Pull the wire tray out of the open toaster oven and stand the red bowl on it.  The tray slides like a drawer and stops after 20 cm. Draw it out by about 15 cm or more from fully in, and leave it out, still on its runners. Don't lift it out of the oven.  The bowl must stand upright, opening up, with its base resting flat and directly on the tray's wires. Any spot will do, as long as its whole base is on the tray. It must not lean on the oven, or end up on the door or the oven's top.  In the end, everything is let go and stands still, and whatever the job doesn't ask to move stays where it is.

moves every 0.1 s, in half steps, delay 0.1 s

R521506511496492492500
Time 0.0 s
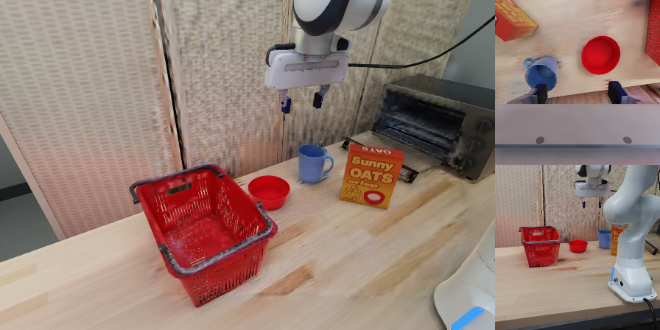C532 R535560407495600504592503539082e603458316

R545512524494482485500
R568516537491474476491
R581518548491470472491
R583516553489468471490
R581518555489466471494
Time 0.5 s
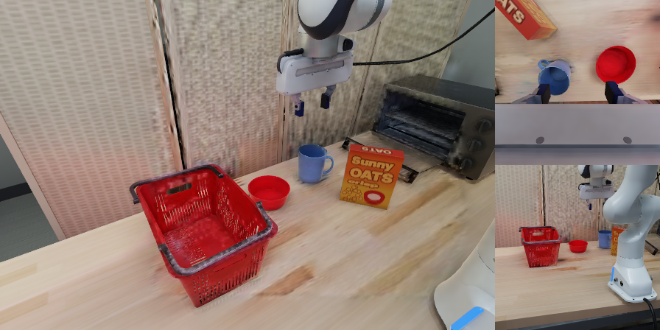C532 R544563411505600500587495550072e602458319

R581518555489466471493
R581518553489466469495
R581516553487466468492
R581516553487466468494
R581514553487466468492
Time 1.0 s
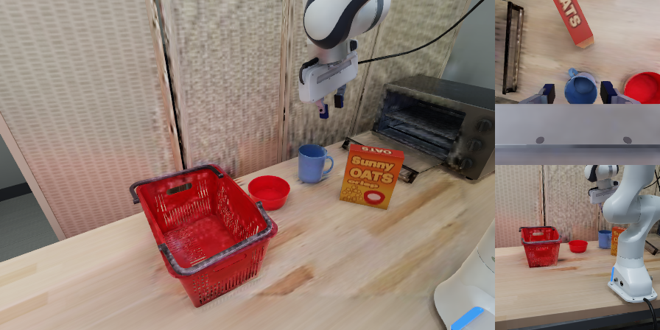C532 R560567419524597497573484567060e598459326

R581514553487466470494
R581514553487466470493
R583514553489466471495
R583516553489466469492
R583516553487468468494
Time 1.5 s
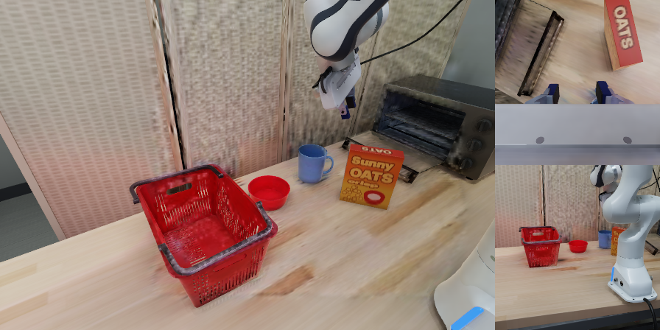C532 R573570427540592498555478580049e596461333

R581514553487468468493
R581514553487468468495
R581514553487468470492
R581514553487468470494
R583514553489466471492
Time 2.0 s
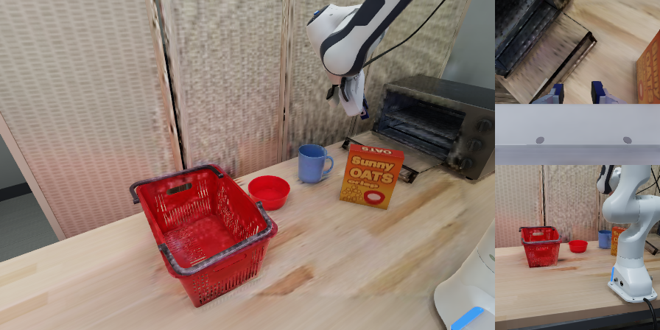C532 R590574436558581503531475592035e594463340

R583514555489466471495
R580516556489466471493
R578518558490466473494
R578518558490466473492
R578520558490466473495
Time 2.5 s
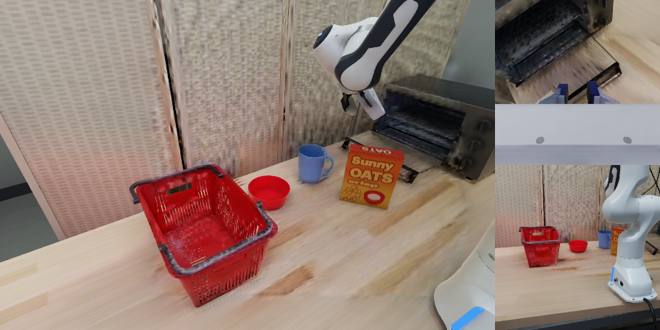C532 R606577444572569510506479597023e593466347

R578518558488466473493
R578520558488466473494
R578520558488466473493
R578520558489466475495
R576520557489466475495
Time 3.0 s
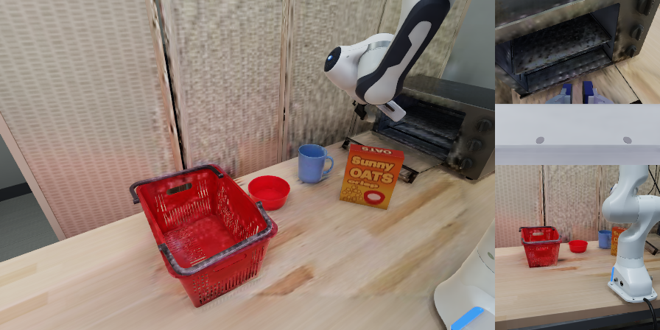C532 R621580453580556522483486598012e592470354

R576520557489468475500
R576522557491472478493
R576522557491474482495
R576524557492478487500
R578526556493482489500
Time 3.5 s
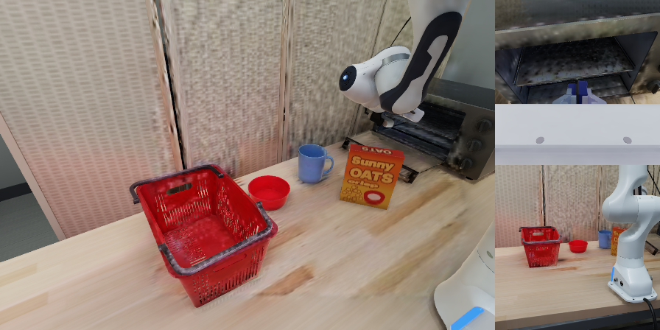C532 R635584462583545534464496593000e593474361

R578528556496488492500
R576530557497492495500
R574530556499494497500
R568530555
R554524546
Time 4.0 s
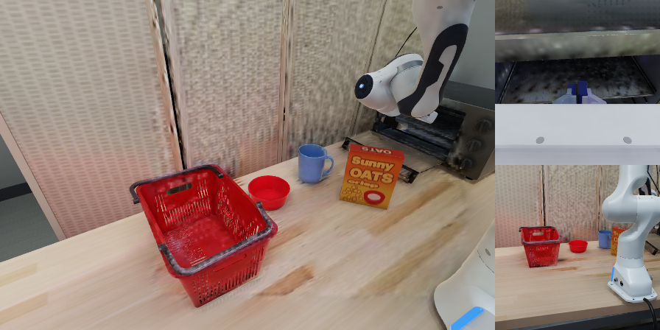C532 R650589469583542537460500592000e595481369

R542524539
R533524534
R526524530
R521520524
R518518521
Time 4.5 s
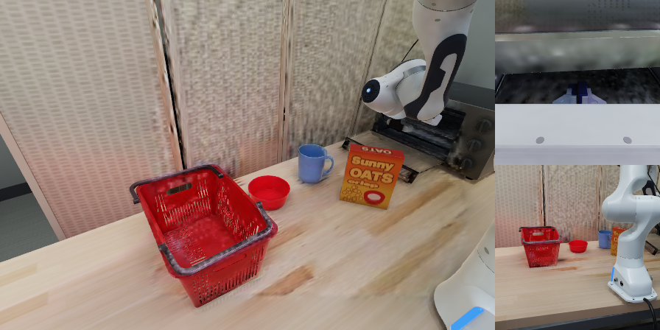C532 R657593474583541537459501591000e597486375

R515516518
R516516516
R514518515
R515518513
R513520513
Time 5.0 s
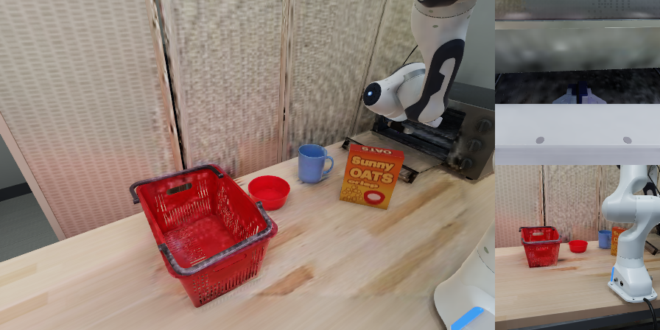C532 R659596476583541537459502591000e598489377

R509520510
R506520506
R505520504
R504520501
R504518501
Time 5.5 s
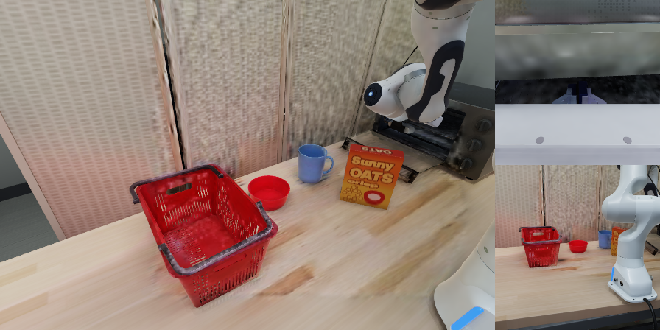C532 R660596477583540538459501591000e598490378

R503518499
R501518498
R501518498
R499518496
R499518496
R499518496
R499518496
R499518496
R483514488
R465512478
R443510464
R419510452
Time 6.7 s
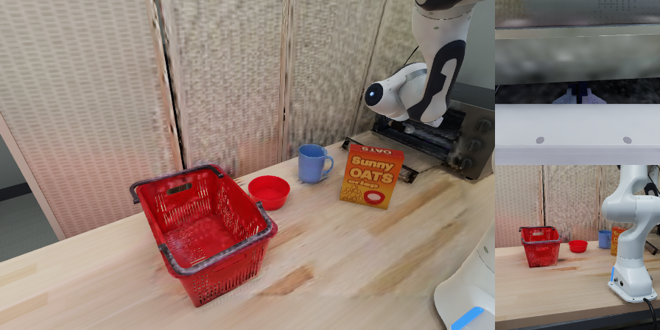C532 R661596478583541538458500591000e598489378

R400510439
R390510431
R390510425
R393512422496502505500
R396512421496504505500
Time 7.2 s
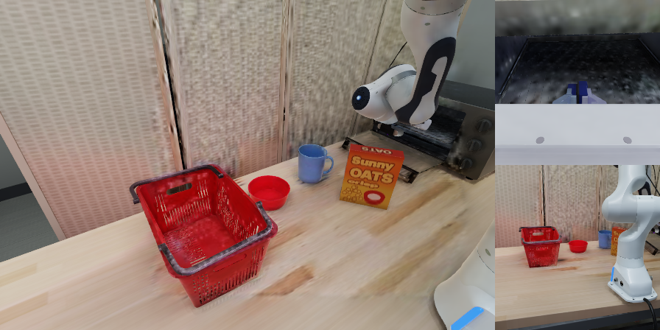C532 R649596474583539540457499590000e593486375

R398512419496504505500
R398512419496504505500
R398512419496504505500
R400512420496504505500
R402512421496504505500
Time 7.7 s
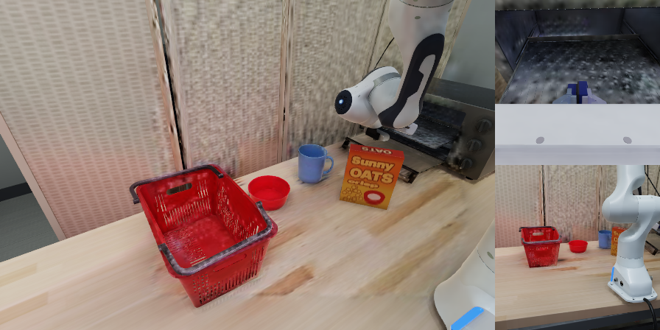C532 R632596464583539540457499590000e588482369

R425512435494504504500
R432504437494502504500
R439498442496502505500
R443494443496504505500
R450468447497504503500
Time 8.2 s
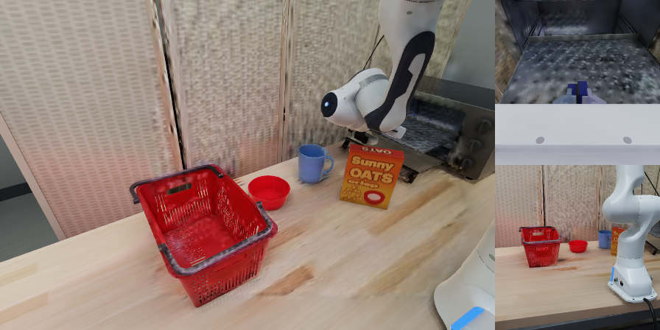C532 R620596458582541540456499590000e585479365

R458440450
R472442457
R487444464
R496452469497504497500
R499460470495504496500
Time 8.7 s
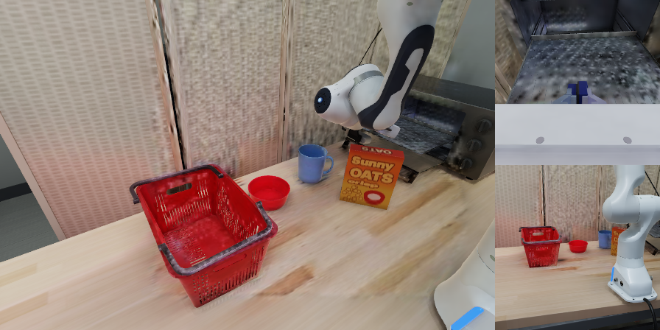C532 R614593455581543540456497590000e584476361

R501466473495504496500
R497470478
R496476486
R496484492
R499494497
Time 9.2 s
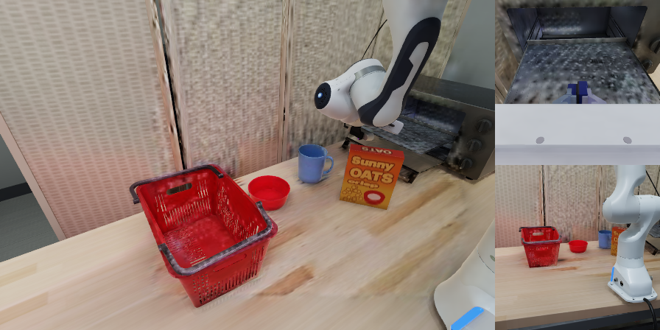C532 R614589451582542538458500591000e586473357

hold
R501504504
R501504504
R500504506
R500504506
R500504506
R500504506
R500504506
R500504506
R478496497496494507514
R457486490489490513507
R433476480484484522500
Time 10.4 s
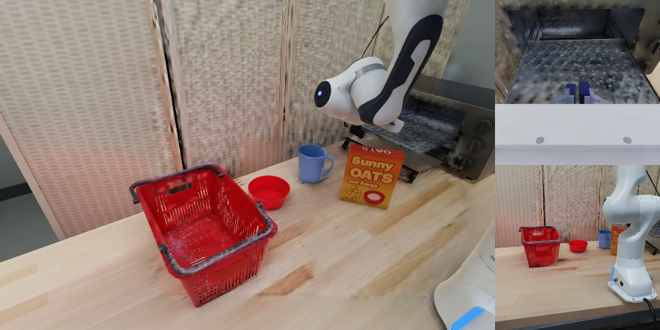C532 R613588451582543538457501590006e587472355

R420464473482480530500
R417454464480478533507
R420452456480476533508
R422452450480476533508
R422456449480476533505
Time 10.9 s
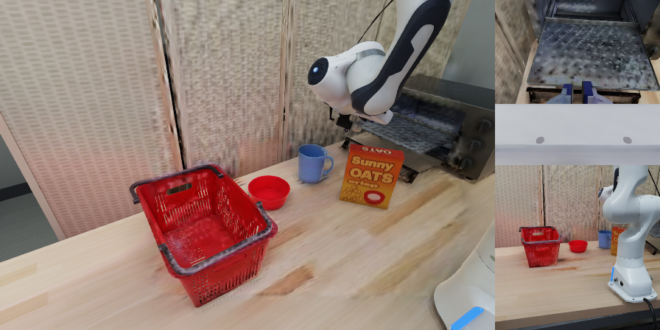C532 R598584449569560540448503585013e590467348

R421460446478476533507
R421464446478476533505
R422470444480476533507
R422474444481474532505
R420480442481474532506
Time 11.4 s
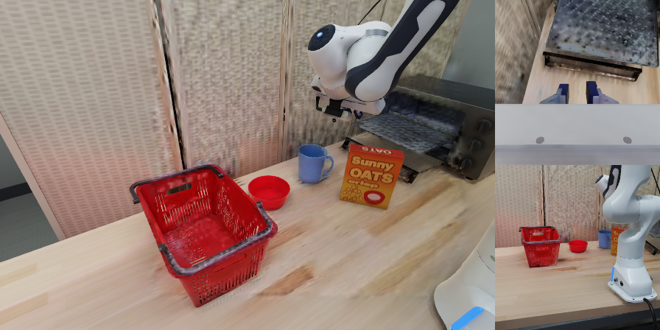C532 R582578442551577539436503577024e594462338

R421484440481476532500
R422492438481476532506
R424496438483476530500
R426504437483478530505
R427508435484478528500
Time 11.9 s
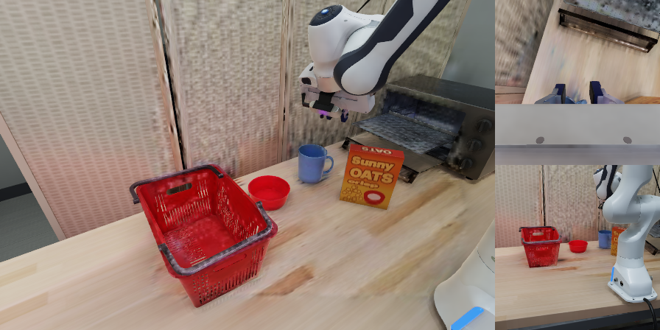C532 R566577433531589533426500568033e597460332

R429512434486478529500
R431516435486478529500
R433518435486480529506
R435518436487480527506
R434518438489480528506
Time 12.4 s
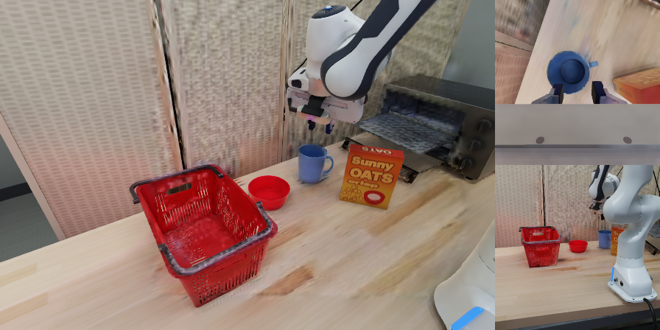C532 R553581424514596525420496560038e596460330

R434518440489480528500
R436522440489482526505
R437528443490482524500
R444540445490484522500
R450552449494486519500
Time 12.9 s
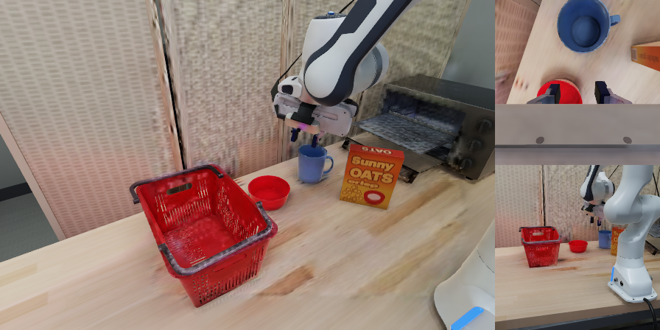C532 R539586411494599514415488551046e593460330

R460564455497488514500
R469570460499490510500
R481554475502494507500
R487550481503496505500
R492544485503498503500
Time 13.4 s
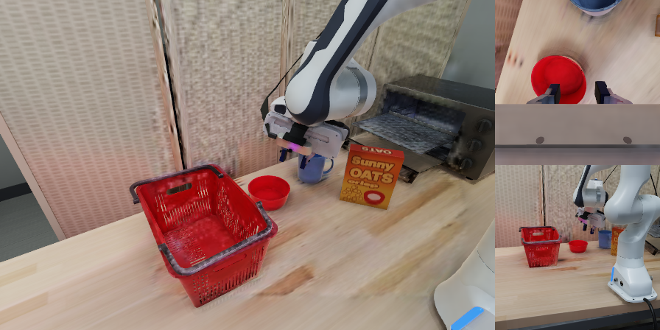C532 R532596403486599508413484547046e587462334

R492542485505498504500
R496534488505498504500
R497528491505498504500
R502524494
R504520499
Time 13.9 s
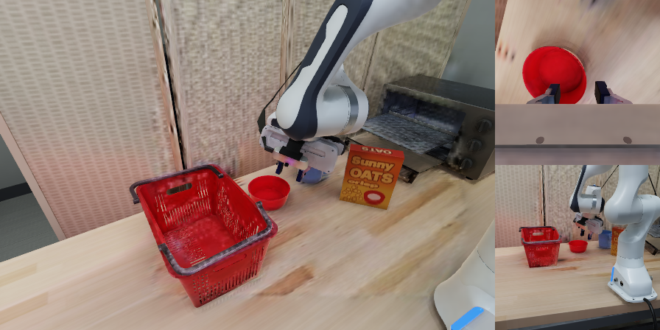C532 R529604398484599507413483546046e581465338

R506518500
R506516500
R504516499
R504514499
R506510502
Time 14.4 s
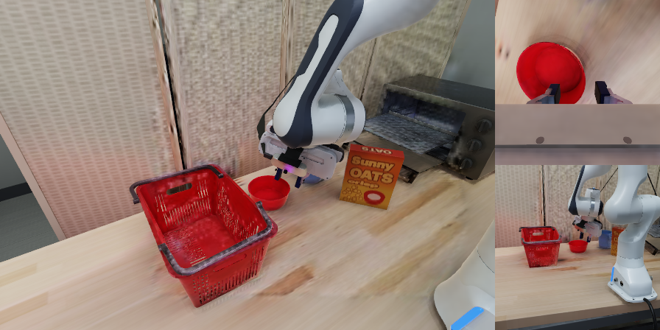C532 R528608397484598507413483546046e579466340

R507504504
R508500507
R508498509
R508498509
R508498509
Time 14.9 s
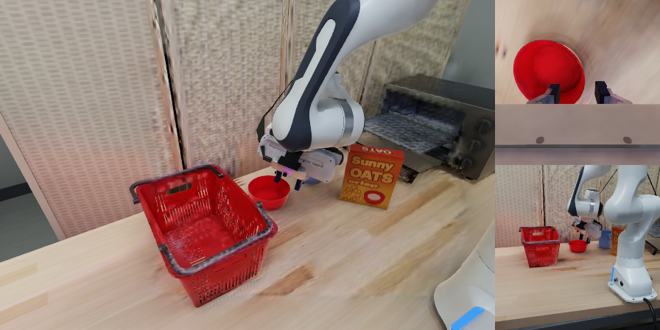C532 R528609396484598507413483546046e578467341

R509498505
R506498502
hold
hold
hold
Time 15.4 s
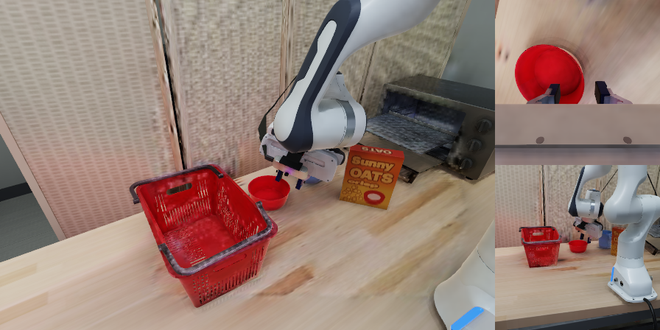C532 R529609397483598509413481546046e578467341

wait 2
R497518501
R495536503
R492556504
R489570507
R484576509
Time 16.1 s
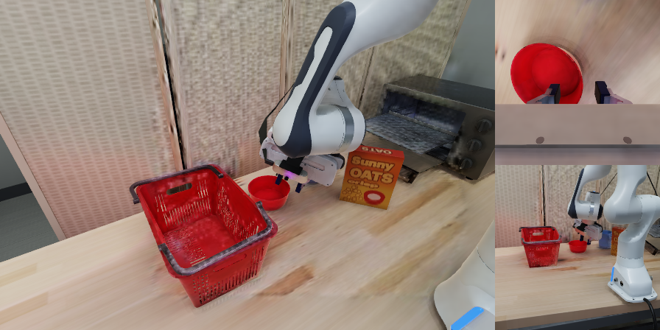C532 R529613397483598510413481545046e577469344

R480576515
R480556515
R485538514
R487520513497500501463
R488510511497498501464
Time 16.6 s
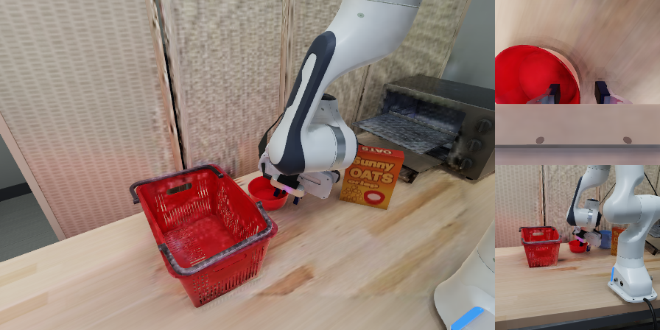C532 R528622397484598509413481545039e572475352

R490506509499498502479
R491506508
R492506504
R495506503
R497504501
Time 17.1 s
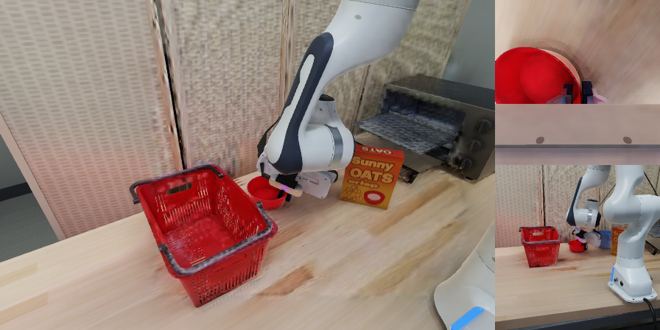C532 R527623398483598509413481545011e572476353

R500502500498500499489
R500500500498500499489
hold
hold
hold
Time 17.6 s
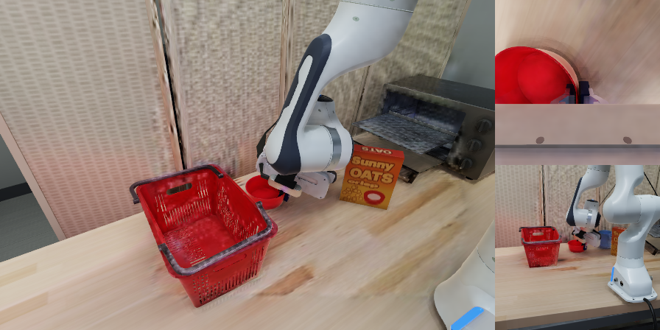C532 R526623398483598509413481545004e572476354

R503480499
R503460499
R506436502
R508414503
R509390505
R516376503
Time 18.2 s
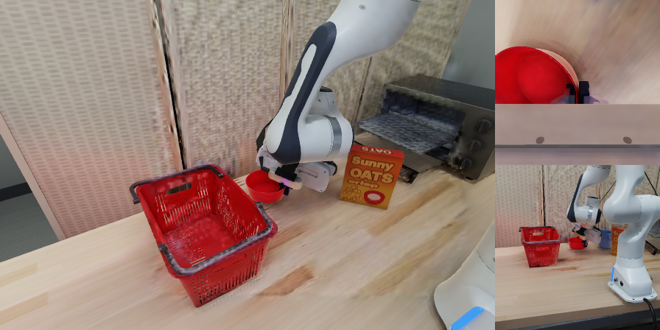C532 R526618400483598507412482544004e574473350

R522368499
R527366496
R527372494
R528378492
R522414486
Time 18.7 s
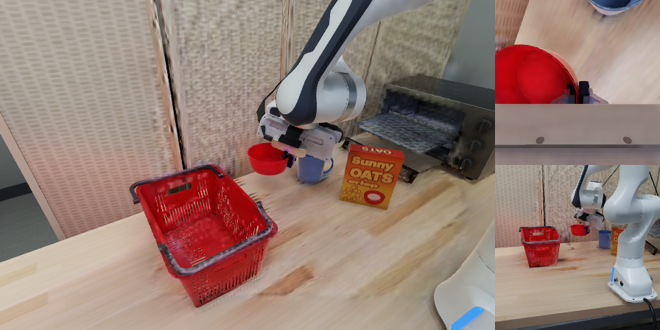C532 R528597405483598507412482543004e585464337

R515448482
R511476480
R508492482
R507494485
R504494487
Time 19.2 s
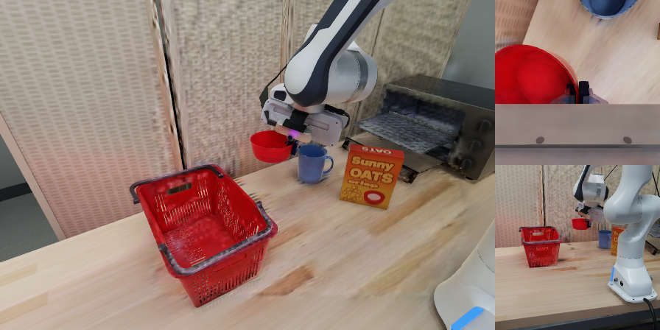C532 R530589404483598507412481544004e591461330

R504492489
R503490492
R501492496
R501494498
hold
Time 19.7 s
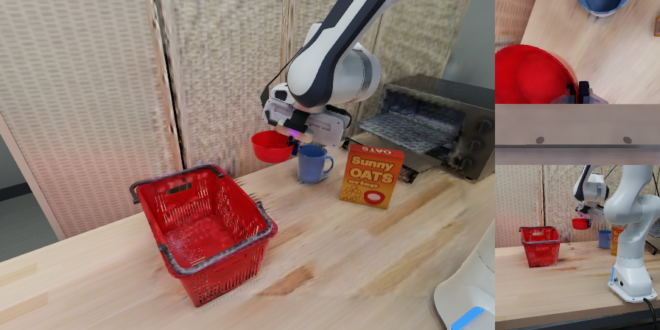C532 R530588403483598508413482545004e592460329

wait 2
R499504502
R499504502
R499504502
R499502504
R499502504
R499502504
R517496518502504501497
R537490534502510501497
R556482546502514501497
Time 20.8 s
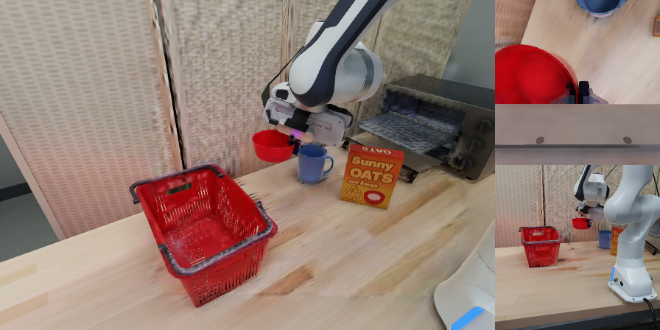C532 R532588403483598508413481546004e593460328

R566474554502516501497
R569468557500516500497
R570464555500516500497
R570462555498516499497
R571462553498516499497
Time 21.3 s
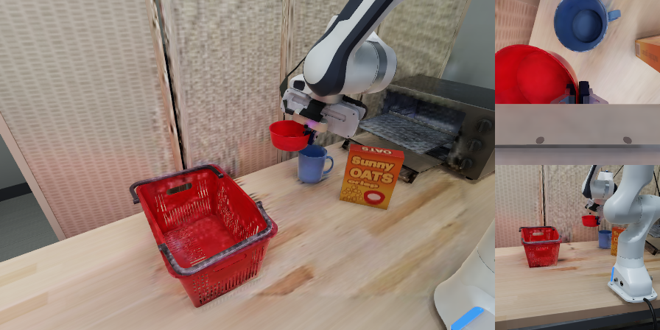C532 R544585413484598512419481555004e596460328

R571464551498516499497
R572468550498516499497
R575472548497516501497
R575474546497516501497
R578478545497516501497
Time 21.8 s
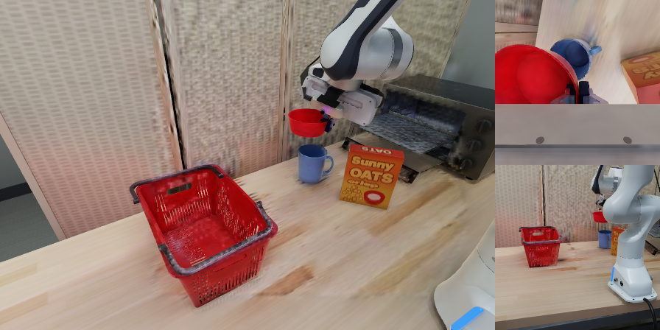C532 R558580423486598514426480564004e600459328

R581480542498516499497
R584484539498514499497
R585486537498514499497
R585490535496514499497
R586494533496514499497
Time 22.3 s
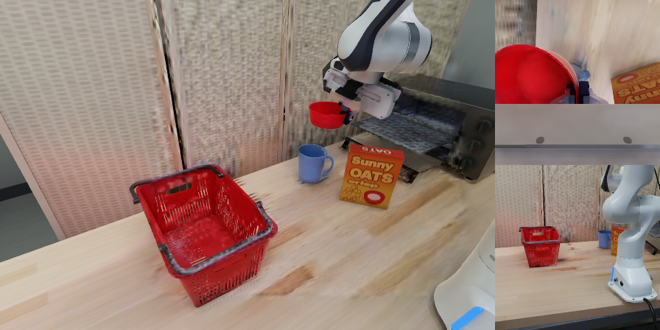C532 R573578430487598516435480573004e602459328

R587500531498514499497
R587504529498514499497
R590510528498512499497
R590514528498512499497
R590516528497514501497
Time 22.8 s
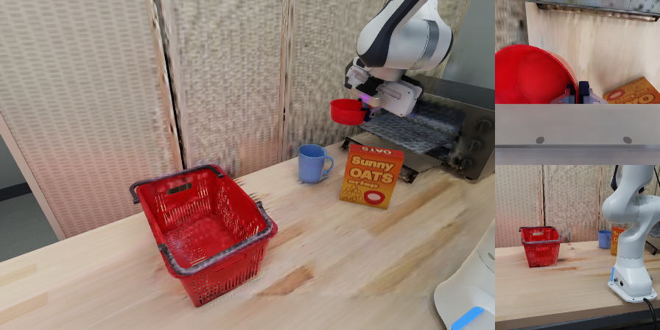C532 R590578434490598517444480580004e604460330

R587518529497514501497
R587518531499514502497
R587518531499514502497
R588518532500514500497
R588518534500516500497
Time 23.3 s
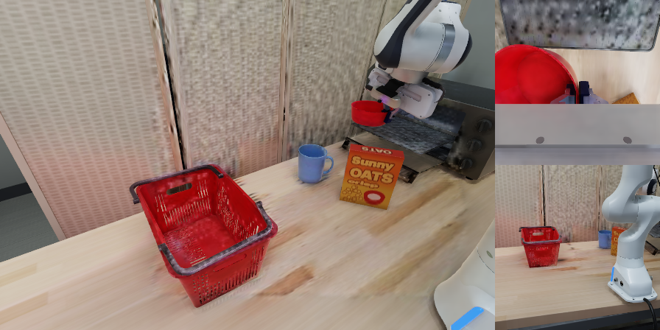C532 R605581437491598516452481586004e605460333

R588520534502516501497
R590520534502516501497
R590520534502514501497
R590520534502514501497
R564516530502510501497
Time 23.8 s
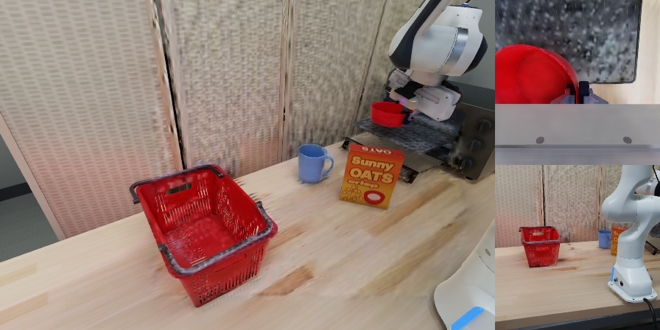C532 R623584440493598517464482591004e606462339

R556522527502508501497
R549526525502506501497
R540526524
R531532521
R521534520502500501497
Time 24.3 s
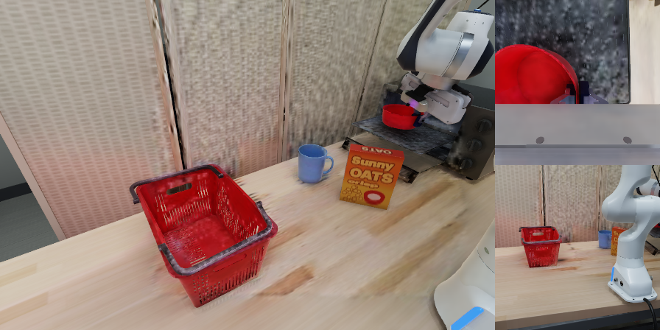C532 R632587442494598517470482594004e606464344

R513534517
R507526517
R505524516
R503522516
R503522516
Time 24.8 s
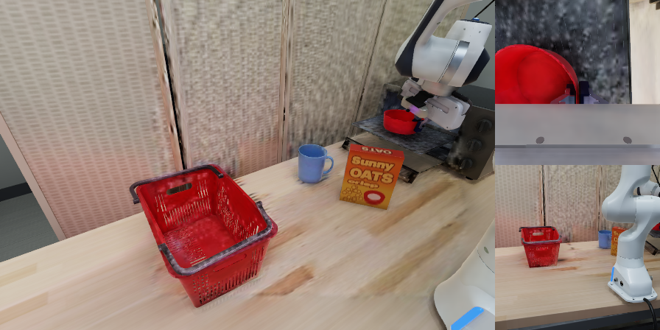C532 R634592442495598517471483594004e605466349

R506524515
R506524515
R506520515
R504514514
R502512513
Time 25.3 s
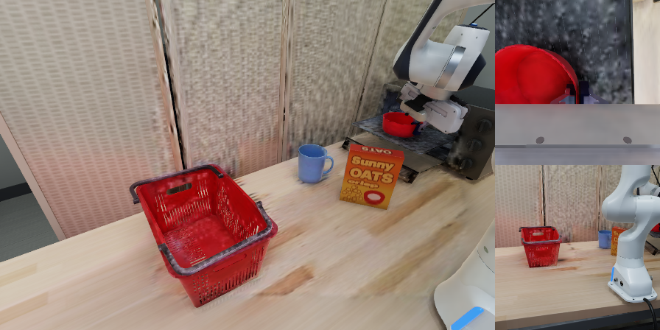C532 R634594443495598517471482594004e605467351

R503512511
R503512511502498501531
R503512511502498501531
R503510509502498501520
R504506508
R503500505
